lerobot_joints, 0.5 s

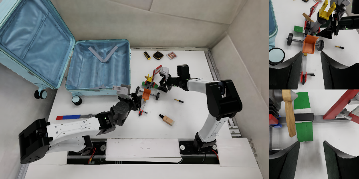R joints 11 106 55 5 -44 -39, 392 -127 41, 35 78 -52, 92 -39 4, 49. L joints -65 66 30 24 -38 -30, 236 29 180, 89 -42 -18, -33 -87 37, 38. Camera -115 39 850, 51 0 -86, -1 -100 -1
{"right_j1.pos": 11.0, "right_j2.pos": 106.2, "right_j3.pos": 55.0, "right_j4.pos": 5.0, "right_j5.pos": -44.3, "right_j6.pos": -38.8, "right_grip.pos": 52, "left_j1.pos": -64.8, "left_j2.pos": 66.2, "left_j3.pos": 29.9, "left_j4.pos": 23.6, "left_j5.pos": -38.4, "left_j6.pos": -30.3, "left_grip.pos": 40}

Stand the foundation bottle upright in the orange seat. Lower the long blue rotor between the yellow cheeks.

{"right_j1.pos": 6.5, "right_j2.pos": 85.7, "right_j3.pos": 45.6, "right_j4.pos": -6.2, "right_j5.pos": -40.0, "right_j6.pos": -36.5, "right_grip.pos": 52, "left_j1.pos": -60.0, "left_j2.pos": 48.0, "left_j3.pos": 25.0, "left_j4.pos": 2.8, "left_j5.pos": -34.2, "left_j6.pos": -47.4, "left_grip.pos": 39}
